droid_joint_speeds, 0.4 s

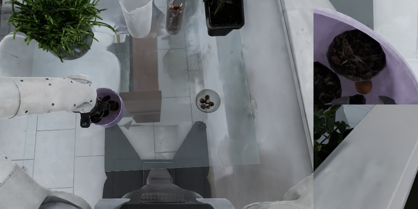R joints -13 -28 61 -45 10 37 80, 563 -500 409, 72 41 -56, 50 -87 1, 79. L joints 141 59 -99 -117 19 -16 -30, 316 274 61, 0 16 -99, 0 99 16, 20. Camera 157 12 855, 22 0 -97, 0 -100 0

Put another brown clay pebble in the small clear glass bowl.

[0.00, 0.00, 0.00, 0.00, 0.00, 0.00, 0.00, 0.00, 0.14, 0.00, 0.00, 0.07, 0.06, 0.06, 0.04, 0.75]
